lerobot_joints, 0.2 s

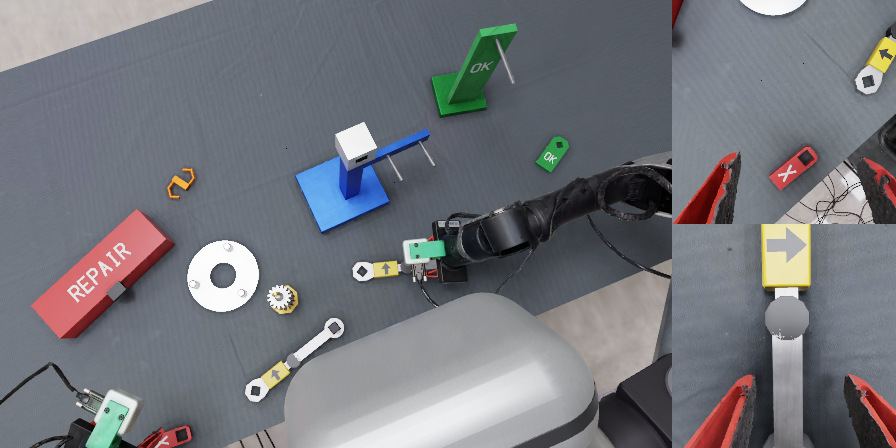R joints 5 125 -37 -44 -70 18, 258 -176 37, 11 32 -94, 95 -31 1, 43. L joints -34 75 -20 11 63 -10, 195 343 202, 25 -27 -93, -72 -69 1, 61. Camera 204 34 919, 21 -9 -97, -39 -92 0
{"right_j1.pos": 5.4, "right_j2.pos": 124.7, "right_j3.pos": -37.2, "right_j4.pos": -43.8, "right_j5.pos": -70.0, "right_j6.pos": 18.3, "right_grip.pos": 43, "left_j1.pos": -34.4, "left_j2.pos": 74.7, "left_j3.pos": -20.1, "left_j4.pos": 10.6, "left_j5.pos": 63.3, "left_j6.pos": -10.0, "left_grip.pos": 62}

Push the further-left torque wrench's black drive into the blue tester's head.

{"right_j1.pos": 2.5, "right_j2.pos": 127.1, "right_j3.pos": -40.1, "right_j4.pos": -45.7, "right_j5.pos": -68.9, "right_j6.pos": 17.3, "right_grip.pos": 38, "left_j1.pos": -34.4, "left_j2.pos": 74.7, "left_j3.pos": -20.1, "left_j4.pos": 10.6, "left_j5.pos": 63.3, "left_j6.pos": -9.9, "left_grip.pos": 62}
